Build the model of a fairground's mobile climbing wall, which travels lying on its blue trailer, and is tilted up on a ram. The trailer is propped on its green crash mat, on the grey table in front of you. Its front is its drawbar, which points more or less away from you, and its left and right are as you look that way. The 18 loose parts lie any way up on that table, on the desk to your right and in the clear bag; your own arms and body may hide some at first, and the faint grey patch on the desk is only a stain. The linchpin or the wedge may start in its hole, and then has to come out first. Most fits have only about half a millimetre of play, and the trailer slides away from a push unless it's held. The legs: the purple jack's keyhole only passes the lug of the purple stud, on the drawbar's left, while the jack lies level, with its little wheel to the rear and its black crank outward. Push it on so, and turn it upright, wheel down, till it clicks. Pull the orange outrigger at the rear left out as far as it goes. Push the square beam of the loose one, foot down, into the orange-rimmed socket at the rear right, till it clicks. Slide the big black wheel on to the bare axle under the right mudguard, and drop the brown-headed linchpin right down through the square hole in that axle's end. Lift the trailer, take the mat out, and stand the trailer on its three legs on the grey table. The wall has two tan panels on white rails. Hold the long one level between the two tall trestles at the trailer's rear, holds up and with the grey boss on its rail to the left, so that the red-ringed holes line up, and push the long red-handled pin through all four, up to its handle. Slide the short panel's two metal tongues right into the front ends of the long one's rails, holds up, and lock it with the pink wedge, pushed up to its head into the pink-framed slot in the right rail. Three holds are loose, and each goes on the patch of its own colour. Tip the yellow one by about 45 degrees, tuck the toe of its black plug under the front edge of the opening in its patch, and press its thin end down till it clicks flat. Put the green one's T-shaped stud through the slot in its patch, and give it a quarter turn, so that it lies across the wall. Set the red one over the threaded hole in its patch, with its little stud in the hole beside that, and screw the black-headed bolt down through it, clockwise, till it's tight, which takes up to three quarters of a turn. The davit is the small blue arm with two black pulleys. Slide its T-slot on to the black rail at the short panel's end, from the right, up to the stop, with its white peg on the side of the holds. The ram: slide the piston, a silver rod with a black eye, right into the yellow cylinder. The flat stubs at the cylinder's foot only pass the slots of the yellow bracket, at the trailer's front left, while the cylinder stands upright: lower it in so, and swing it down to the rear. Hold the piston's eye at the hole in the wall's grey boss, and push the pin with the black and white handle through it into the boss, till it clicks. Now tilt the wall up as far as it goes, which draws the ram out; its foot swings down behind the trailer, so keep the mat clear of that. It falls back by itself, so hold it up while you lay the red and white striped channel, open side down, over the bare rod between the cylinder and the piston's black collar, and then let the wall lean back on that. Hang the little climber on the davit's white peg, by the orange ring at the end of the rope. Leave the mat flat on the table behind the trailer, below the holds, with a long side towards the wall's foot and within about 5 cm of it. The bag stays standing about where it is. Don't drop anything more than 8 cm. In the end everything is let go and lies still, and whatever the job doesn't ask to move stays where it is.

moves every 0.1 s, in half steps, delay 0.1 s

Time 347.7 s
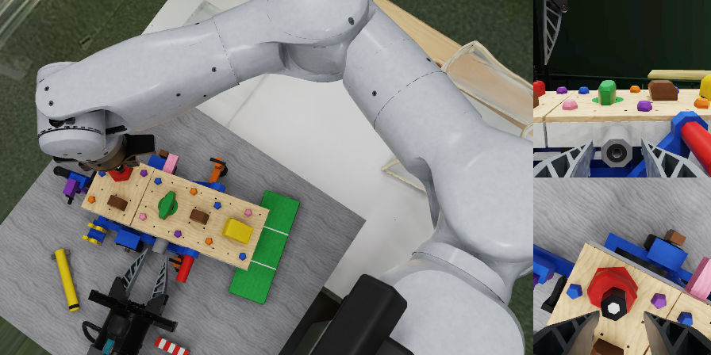C577 R447736309501600500599499511027e524664333 L460750276534498594594500466031e464699164

R622504512498500526506 L489502475
R651520520498500523507 L495500486
R652520526499502519500 L498500496e511506495
R648524531499506509500 Le512508497
R650530535499508502500
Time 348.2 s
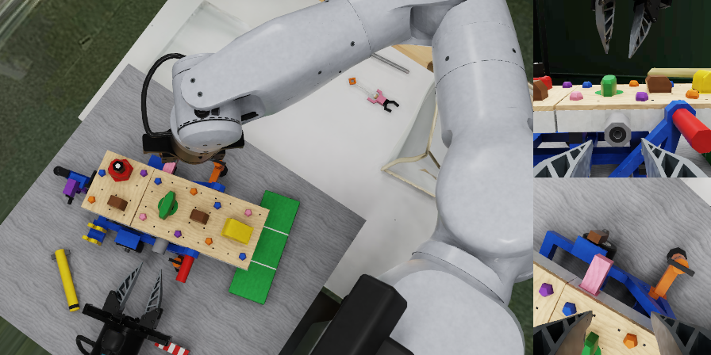C577 R477737312481598499597519512036e560664344 L458751272534499594594501466031e465698162

R646534537500508497500
R648534538500508493500
R646530541501508491500
R646526541503506490500
R646522541505506489500
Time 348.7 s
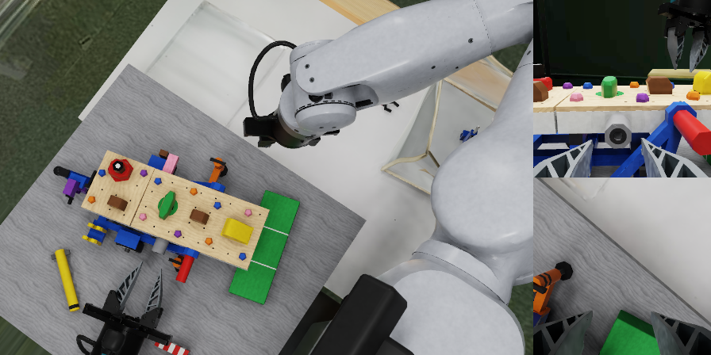C577 R512745320483598499598517508036e593652337 L458750272534499594594500466031e465698162

R647518540505506489500
R649516539504504488500
R648514541505504489500
R649508536502502487500e539416437 Le510506497
R652506529497498483500e524422443 Le512508497
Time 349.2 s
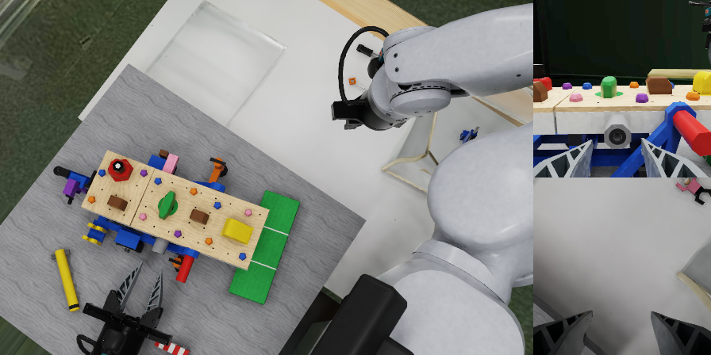C577 R546749329490599503599510508036e612635322 L459750272534499594594501466031e466698162

R654500525493490483500
R652496519488488482500
R653490517485486479500
R651488513481482479500
R642492512482480480500
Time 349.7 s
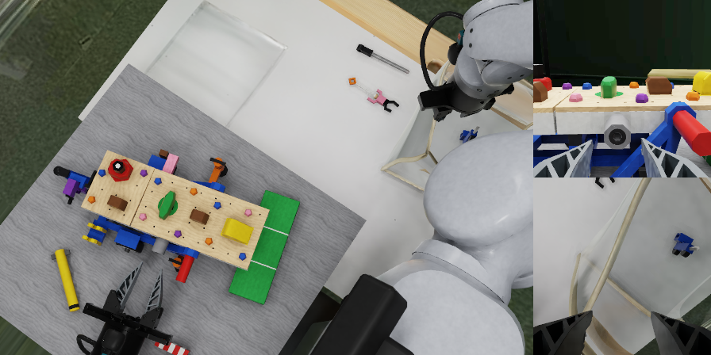C577 R583749333505600491597497522036e615621311 L459750272534499594594500466031e467699162

R632498509484482481500
R578532502491486486500
R526564499499488492500
R493584493498488496500
R493586493498492496500
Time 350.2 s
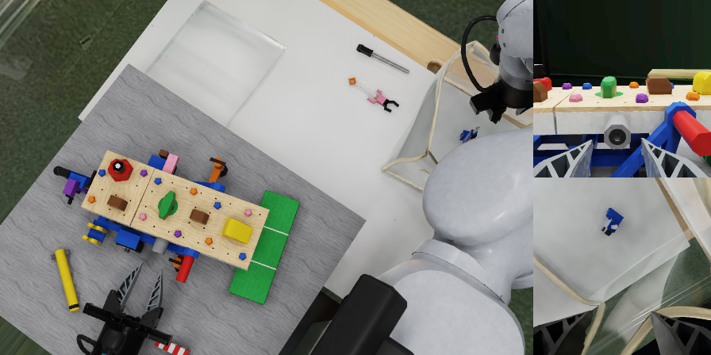C577 R605758334520597485592486537036e613625316 L459750272534499594594501466031e467699162

R492586497500496497500
R493588500501500498500
R493582503500502503500
R493574503 Le511506498
R498556503499500504500 Le511506498
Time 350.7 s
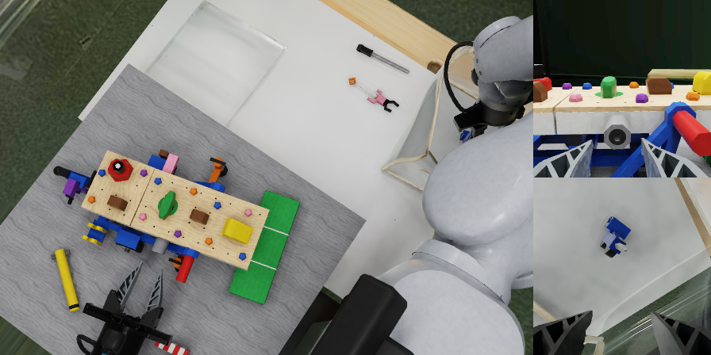C577 R605776335521597486592486537036e608638327 L459750272534499594594501466031e467699162

R497542500
R500522500
R496510499
R496504499
R497502500
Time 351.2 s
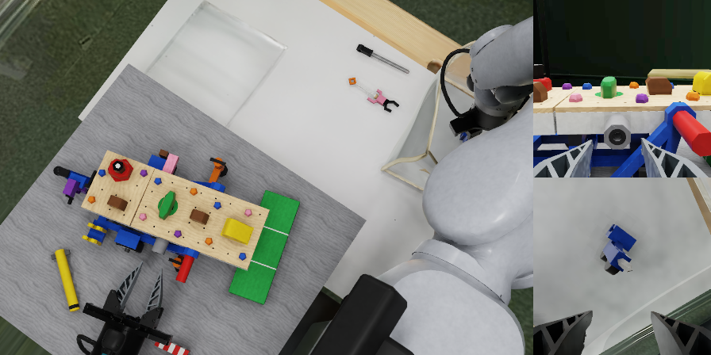C577 R605783335519597486592487537036e604644331 L459750272534499594594501466031e468700161

R497502500
R497502500
R497502500
R496502499
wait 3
R499512502500500503500
R498524503501500506500
R500538507498514499500
R499548512496528495500
R495548516496532492500
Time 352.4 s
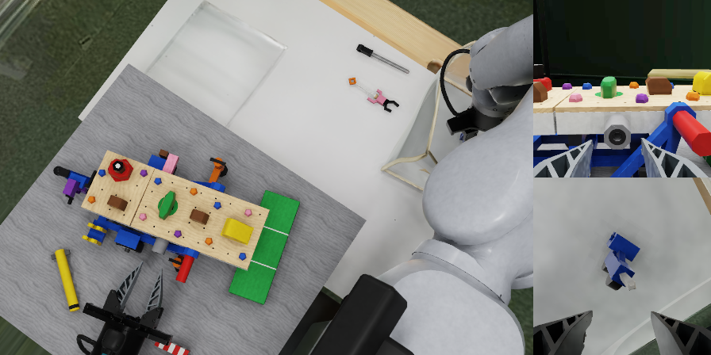C577 R604788336517597484595488529036e602649333 L459750272534499594594501466031e468700161

R497544515495534489500
R497534510496524492500
R498524506496514495500
R500514503498510496500
R500508503
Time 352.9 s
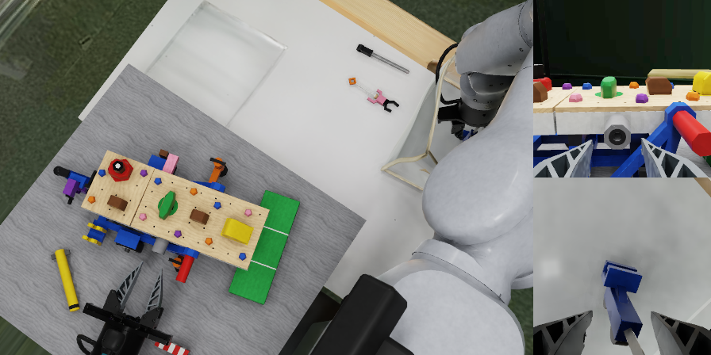C577 R604797339518596477598483506036e595659336 L459750272534499594594501466031e468700161

hold
hold
R501500498500500500464
R501500498500500500464
R500500500500500500479
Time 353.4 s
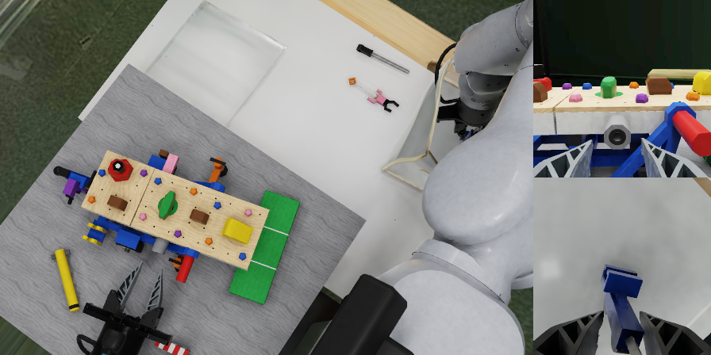C577 R604798339519596477598482506011e595659336 L459750272534499594594501466031e468700161

R500500500500500500489
R500500500500500500490
R500500500500500500490
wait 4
R501486496500488503490
R503472490503474507490
R501450486506462512490
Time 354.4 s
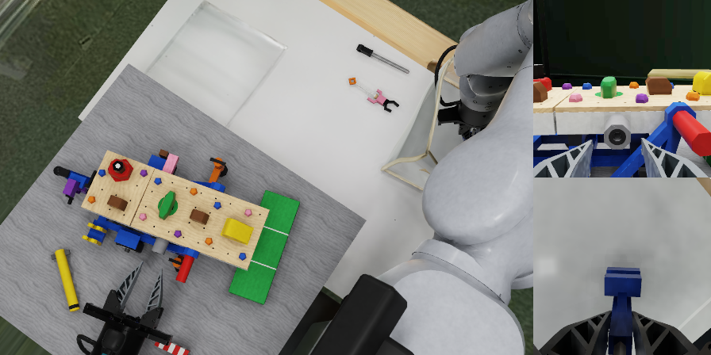C577 R604796338519596478598483513011e596657335 L459750272534499594594501466031e468700161

R503436482507454515490
R499424484504472505490
R499416492501490496490
R491412499501496496490
R494412501
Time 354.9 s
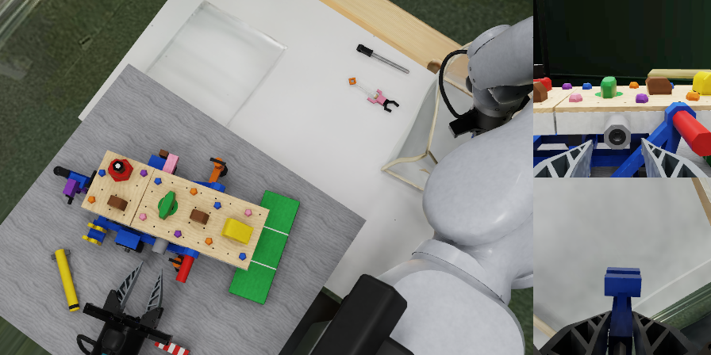C577 R604779334521597485591486538011e606641329 L459750272534499594594501466031e468700161

R496412502502498501490
R499412504
R501412508502504504490
R505412511501510506490
R508412513502512504490
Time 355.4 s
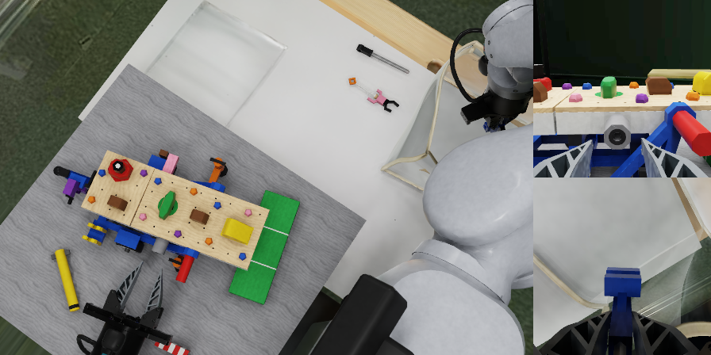C577 R603758333520597483592488538011e613625317 L459750272534499594594501466031e468700161

R506412512502510504490
R478430506503492507490
R452448502503474510490
R406474494501450516490e484478505 Le510506497
R379492494500434520490e478492526 Le511506498
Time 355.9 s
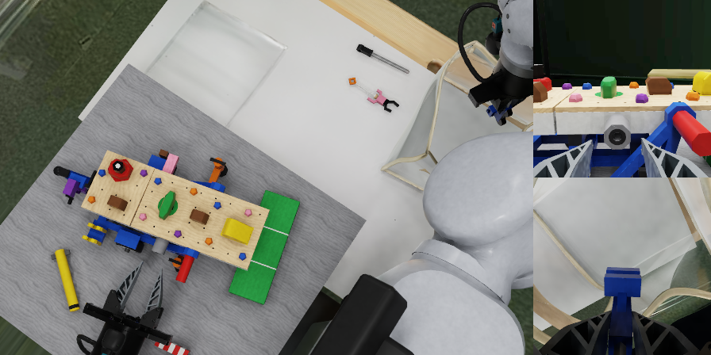C577 R594741335514598487586495551011e615616308 L459750272535499594594501465031e468700161

R367500483498428520490
R367502483499430522490
R363502485498430523490
R362500486498428523490e473532557
R359500490500426520490e465540566
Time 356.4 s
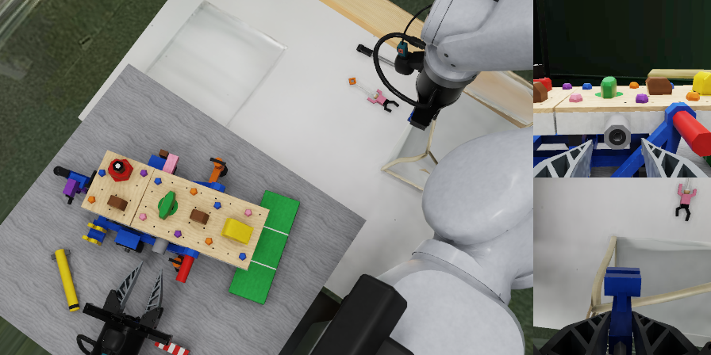C577 R564741332503600492543506590011e611620316 L459750272534499594594501466031e469701161

R366502487503426517490
R370502492504428515490
R375502499505430514490
R376500504507430510490
R379500504510430510490
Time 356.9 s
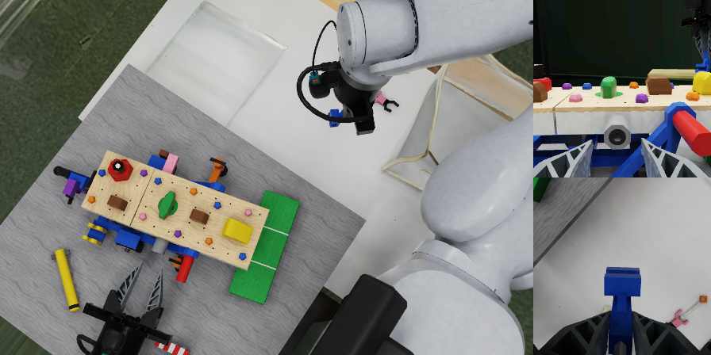C577 R530740333496600497470501595011e601639331 L459750272534499594594501466031e469701161

R376500504510430510490
R376500507511430508490
R365498509513424509490e418630522
R357494510517422510490e402608520
R357492503516428509490 L478504504489500505500
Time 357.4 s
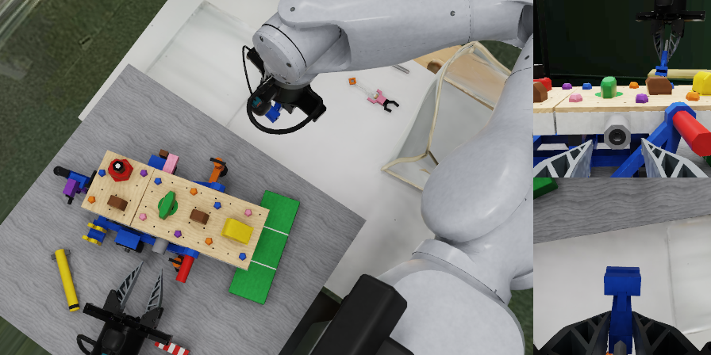C577 R505741337491599504423490564011e587663338 L459750272534499594594501466031e469701162

R364490498514434508490 L456510506480500508500
R357490493515434506490 L420510511468500514505
R352492487518432503490 L401516514458500517505
R346490477520434502490e360500500 L391510517459498520506
R344490473520436502490e360482492 L394514517457498518500e456482540
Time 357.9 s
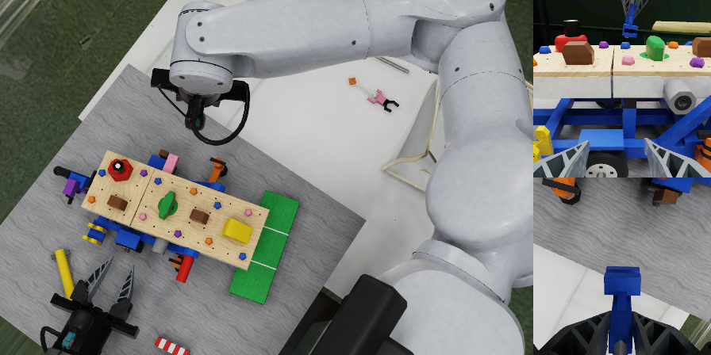C577 R471741336483598511402483504011e559677340 L443755274534528590594499465036e462696164

R346484477523436502490 L416508513468500514500e466488540
R347488476522438501490 L435498517479500509500
R379498462514434495490 L467502508489500505500
R412504454508432489490e409468466 L488496506
R444510455503434485490e427466472
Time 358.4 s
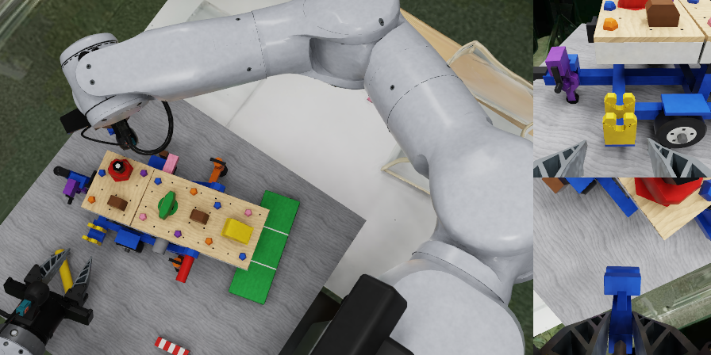C577 R439741329478596514417489445011e529673334 L428758277530550581594499466038e455693171

R462510457503436482490
R472512460500442483490
R475512460499444484490
R482508470501458488490
R486506475501470491490
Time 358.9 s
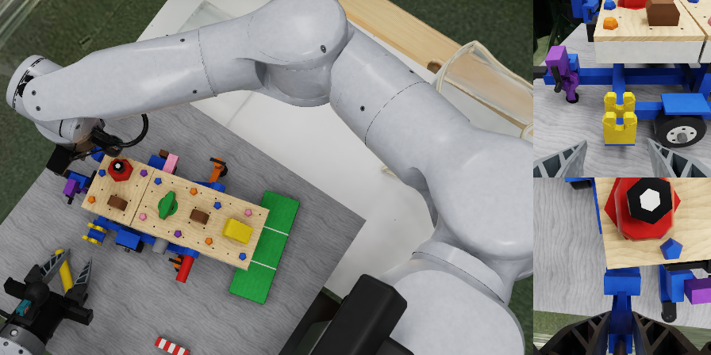C577 R431745318488599504457498410011e515668326 L428758277530550581594499466038e455693171

R491502489501484496490e478480486
R495498496e490480497
R497494508
R498496503
hold
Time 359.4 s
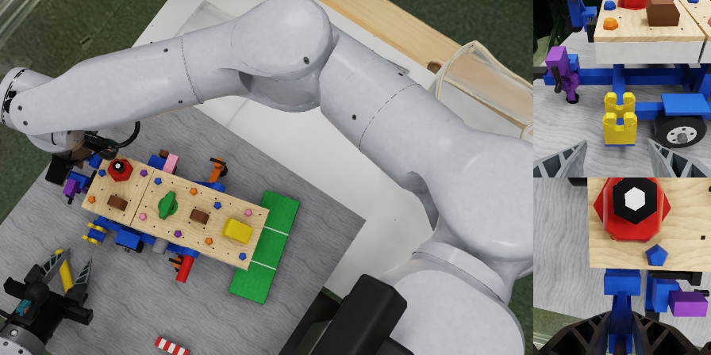C577 R430746316490599503467500406011e511666323 L428758277530550581594499466038e455694171

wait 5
L504504508
L508508516
L512514528
L513516534499500502500
L510514527
L507510517
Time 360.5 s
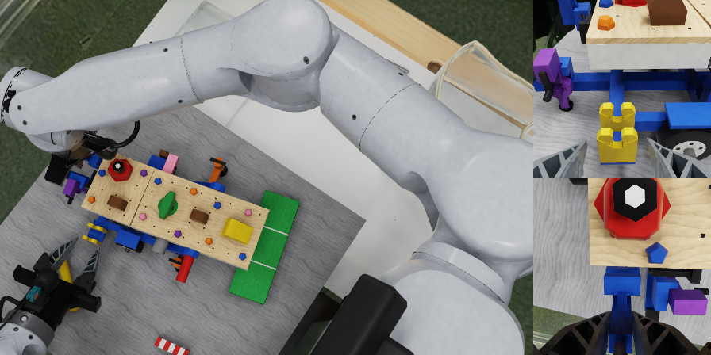C577 R430746316490599503467500406011e511666323 L431760283530550581594500465038e455695175

L501506508
L501504506
L499502502
hold
L497502500500500500462
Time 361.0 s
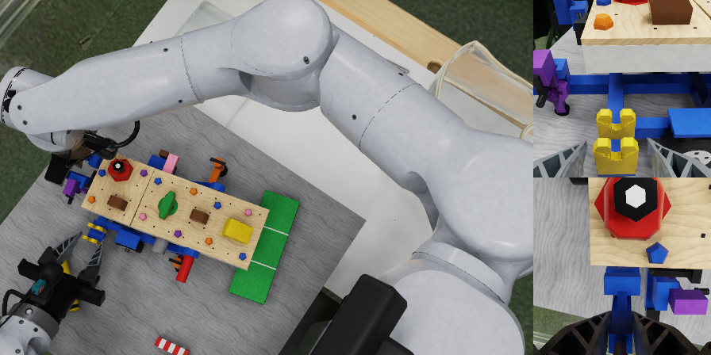C577 R430746316490599503467500406011e511666323 L431761284530550581594500465038e455696177

L497502500500500500462
L500500500500500500475
L500500500499500502475
L500500500499500502475
hold
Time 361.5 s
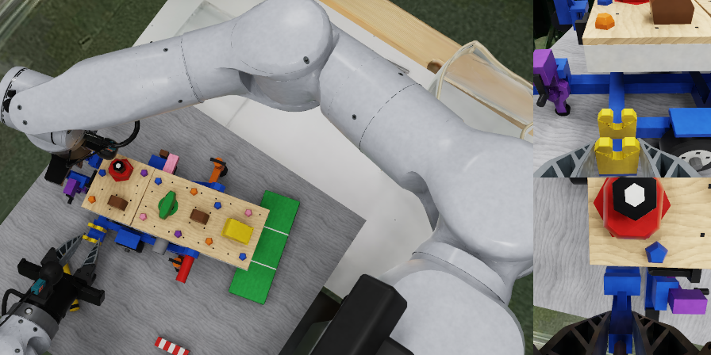C577 R430746316490599503467500406011e511666323 L431761284530550581594500465026e455696177

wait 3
R501500498
R504498498
R504498498500502503490
R506498499
R506500499e503478510
